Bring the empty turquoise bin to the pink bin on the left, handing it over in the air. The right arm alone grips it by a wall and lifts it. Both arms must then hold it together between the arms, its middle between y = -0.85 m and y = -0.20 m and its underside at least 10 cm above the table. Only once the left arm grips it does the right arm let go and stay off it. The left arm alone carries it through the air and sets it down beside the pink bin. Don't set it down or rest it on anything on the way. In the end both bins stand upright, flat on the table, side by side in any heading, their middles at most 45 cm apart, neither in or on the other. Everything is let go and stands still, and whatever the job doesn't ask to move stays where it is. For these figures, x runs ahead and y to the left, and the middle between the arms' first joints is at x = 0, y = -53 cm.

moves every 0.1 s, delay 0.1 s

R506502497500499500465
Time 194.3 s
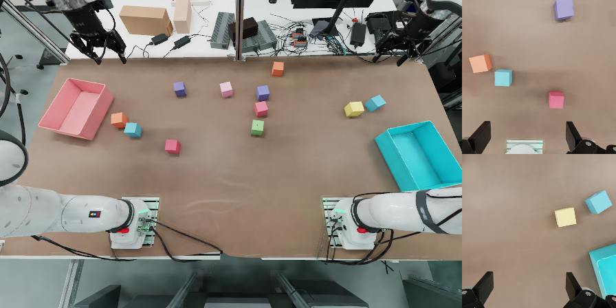C571 R646638390495600493598503483088e640565275 L391624382502598483600499501088e379566277

R512505493500499500465
R529511485501497500465
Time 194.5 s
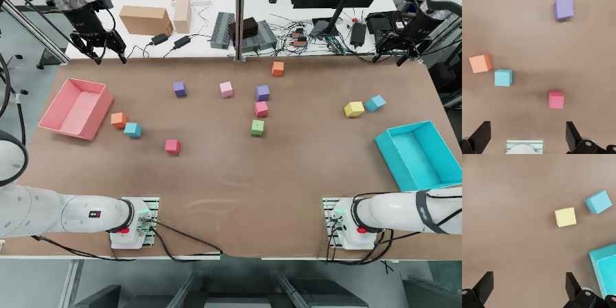C571 R646638390495600493599503483071e640565275 L391624382502598483600499501088e379566277

R543516477501496500482
R560521467502495500500
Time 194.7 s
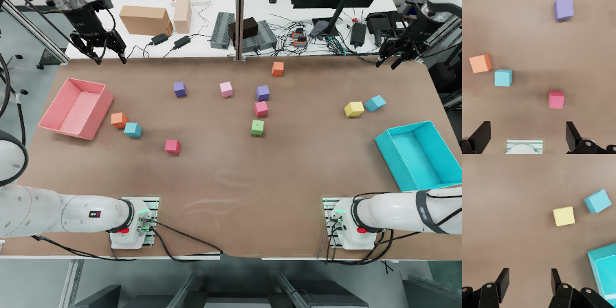C571 R649640389495600492599504484054e641565275 L391624382502598483600499501088e379566277

R569523458503494500500
R573524453504494500500
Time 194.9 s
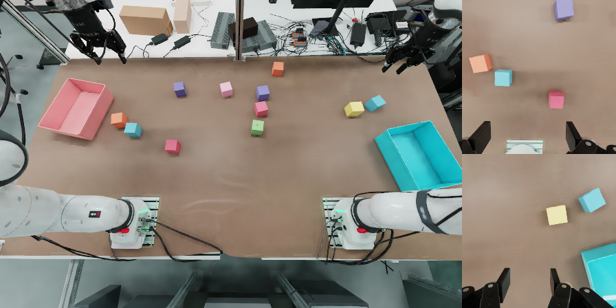C571 R661645384494600492599505487053e642565272 L391624382502598483600499501088e379566277

R574524450504493500500
R572525450504493500500
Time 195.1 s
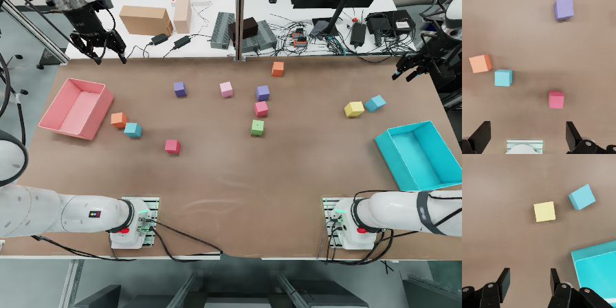C571 R670648380494600493599506489053e643564269 L391624382502598483600499501088e379566277

R571525451503492499500
R570526453503492499500
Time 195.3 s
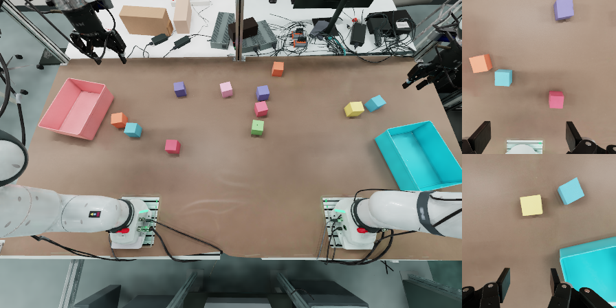C571 R685654371493600494600507494053e645564265 L391624382502598483600499501088e379566277

R569526455503492499500
R570526456503492499500
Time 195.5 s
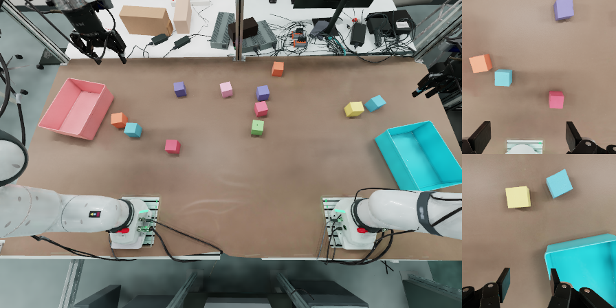C571 R693657366492600494600507497053e646564264 L391624382502598483600499501088e379566277

R570525456503492499500
R571526457502492499500
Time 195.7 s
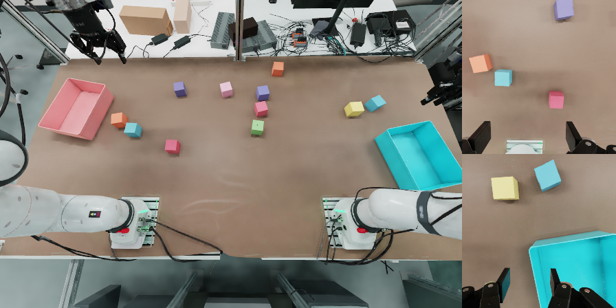C571 R704661359492600496600508500053e647564263 L391624382502598483600499501088e379566277

R572527458502493499500
R574530461501493499500
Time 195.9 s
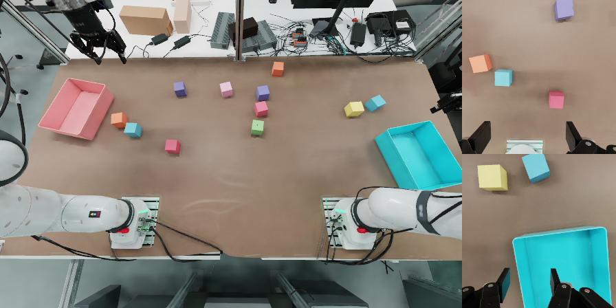C571 R717666350492600497600508505053e649564263 L391624382502598483600499501088e379566277

R574533463501493499500
R573537465501493500500
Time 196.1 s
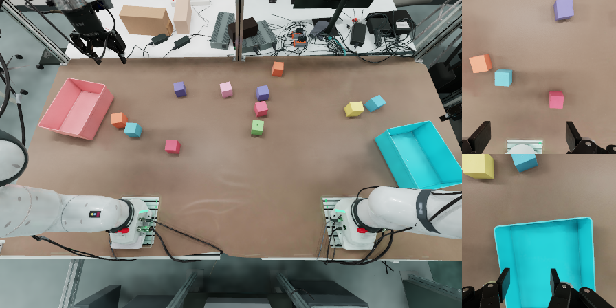C571 R728670343493600497599507509053e652565265 L391624382502598483600499501088e379566277

R572539469501493501500
R570544473501493501500
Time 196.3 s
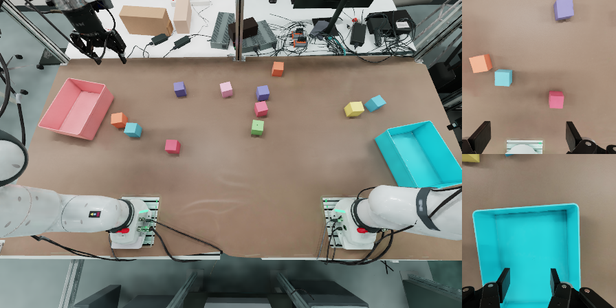C571 R736675338493600498599508512053e654565267 L391624382502598483600499501088e379566277

R569549475501494501500
R558554482501496501500
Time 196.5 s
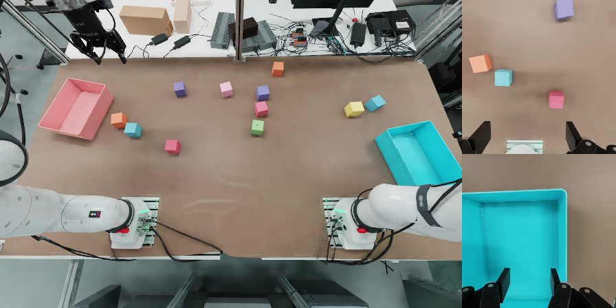C571 R746681332492600498598508516053e658567273 L391624382502598483600499501088e379566277

R548556488500497501500
R532547496
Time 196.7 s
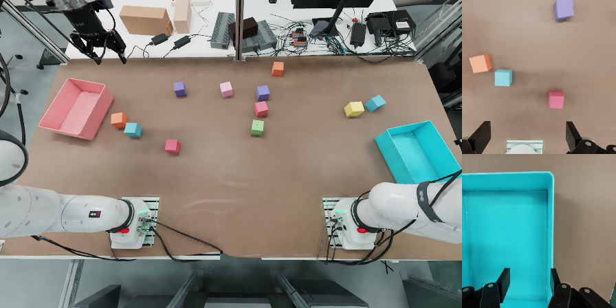C571 R755692327491600498598509518053e664571280 L391624382502598483600499501088e379566277

R520536503
R511519508
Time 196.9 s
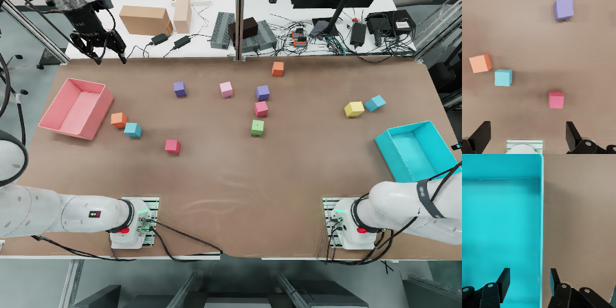C571 R758698325491600496598509519053e667574284 L391624382502598483600499501088e379566277

R507506509
R506498508503500500500
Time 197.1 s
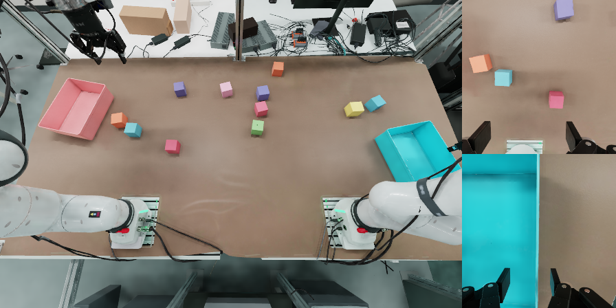C571 R759702326491599495598510519053e669576287 L391624382502598483600499501088e379566277

R506495507504500500500
R505496506504501500500
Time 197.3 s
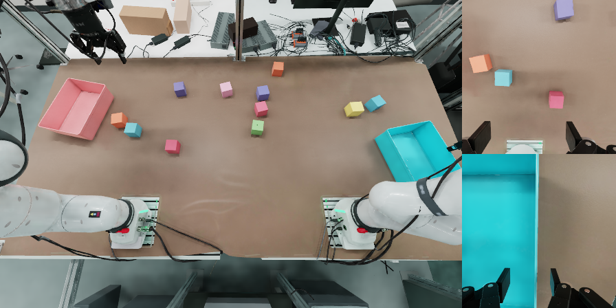C571 R759702326491600495598509519053e669576287 L391624382502598483600499501088e379566277

R504497505503501500500
R503498504
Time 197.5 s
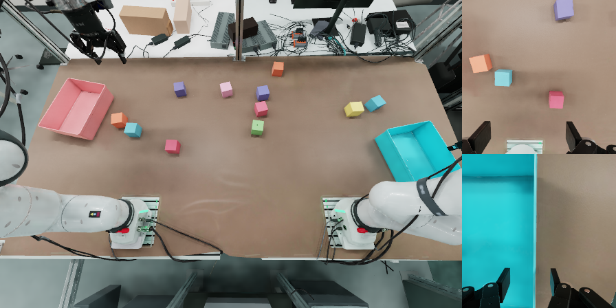C571 R760701327491600497598509519053e669576287 L391624382502598483600499501088e379566277

R502499503
R500500502
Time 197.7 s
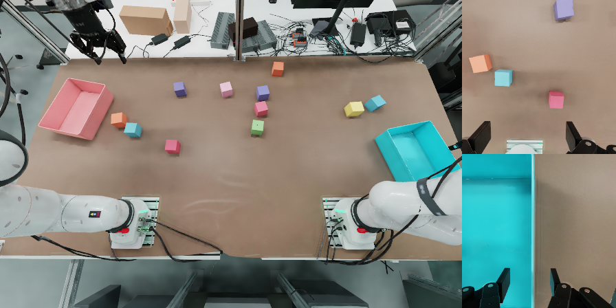C571 R760701327491600498598509519053e669576287 L391624382502598483600499501088e379566277

hold
hold
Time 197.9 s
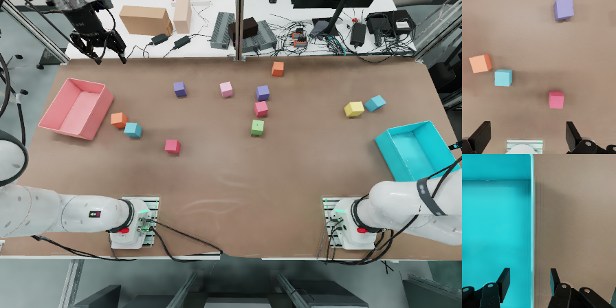C571 R760701328491600498598509519053e669576287 L391624382502598483600499501088e379566277

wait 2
R500505500
R499509500
R498521500
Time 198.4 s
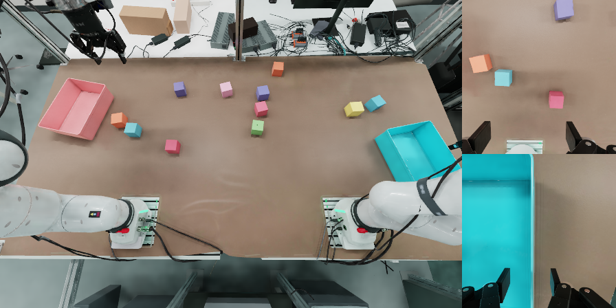C571 R760701328491600498598509519053e669576287 L391624382502598483600499501088e379566277

R496532499
R495540497
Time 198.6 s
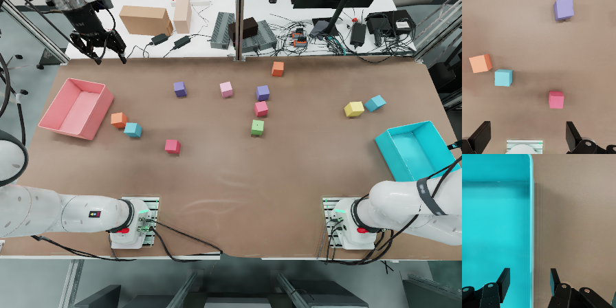C571 R760703328491600499598509519053e670577288 L391624382502598483600499501088e379566277

R495544496
R496537496
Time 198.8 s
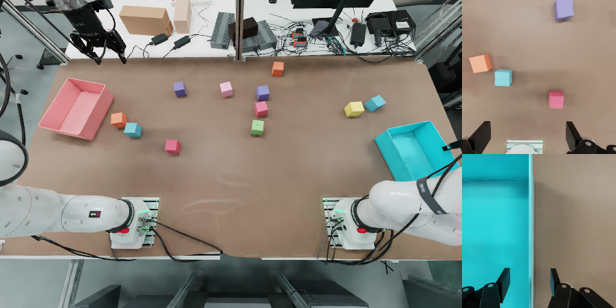C571 R759708328491600499598509519053e671578290 L391624382502598483600499501088e379566277

R497528496
R498515497
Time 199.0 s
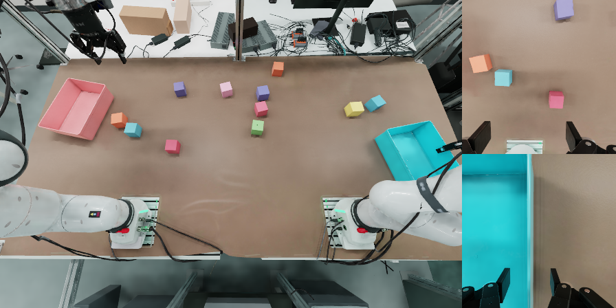C571 R759716328491600498598509518053e673581293 L391624382502598483600499501088e379566277

R498506498
R498501499
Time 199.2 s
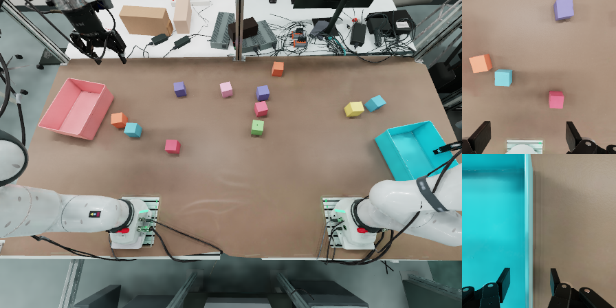C571 R759717328491600498598509518053e674582293 L391624382502598483600499501088e379566277

R498499499
R497499499501500500460
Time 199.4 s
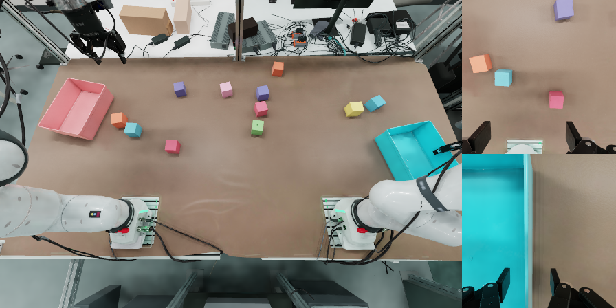C571 R759717328491600498598509518053e674582294 L391624382502598483600499501088e379566277

R497499499501500500460
R497499499500500500460
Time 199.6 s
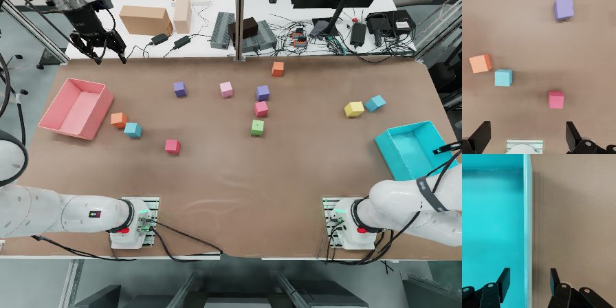C571 R759717328491600498598509519037e674582294 L391624382502598483600499501088e379566277

R497499499500500500464
R497498499500500500480
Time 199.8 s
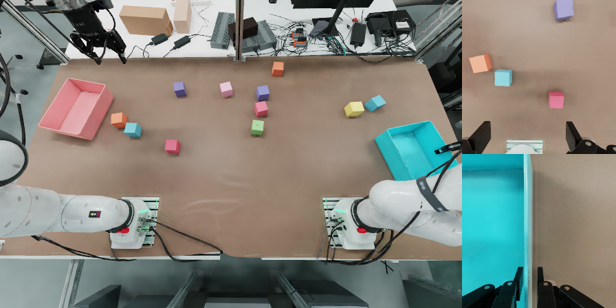C571 R759718328491600498598509519012e674582294 L391624382502598483600499501088e379566277

R498498500500500500488
R498498500500500500495
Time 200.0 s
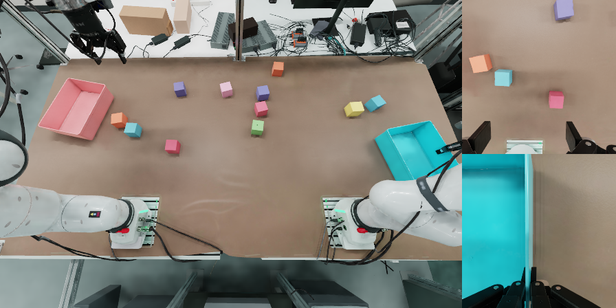C571 R759718327491600498598509518005e674582294 L391624382502598483600499501088e379566277

R498498500500500500495
R498498500500500500495
R499498500
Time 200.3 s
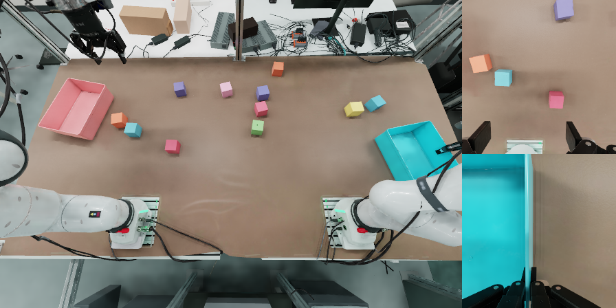C571 R759718327491600498598509518005e674581293 L391624382502598483600499501088e379566277

R500498500
R500498500
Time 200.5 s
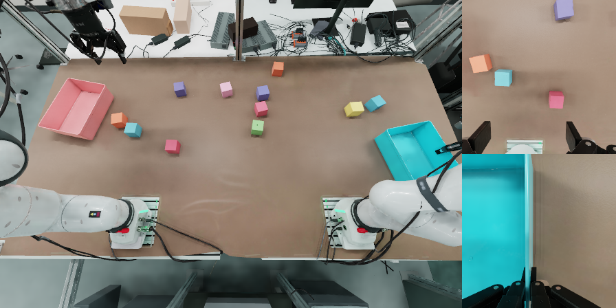C571 R758718327491600498598509518005e673581293 L391624382502598483600499501088e379566277

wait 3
R500493500
R500487500
R500470499499500501495
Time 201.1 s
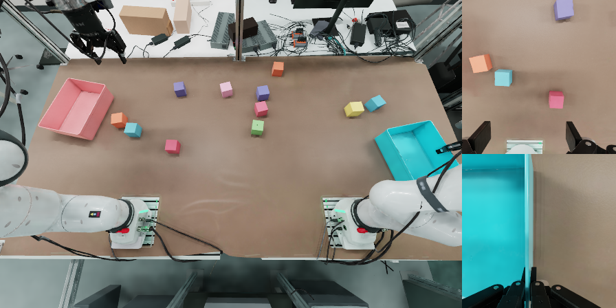C571 R759716328492600499598508519005e673581293 L391624382502598483600499501088e379566277

R499455498
R498443496498500503495
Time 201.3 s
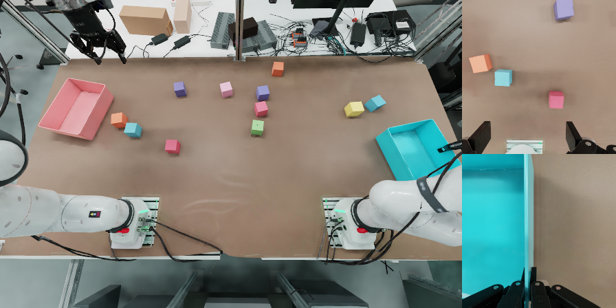C571 R759712328492600500598508519005e672579291 L391624382502598483600499501088e379566277

R499436496498501503495
R500446496497501503495
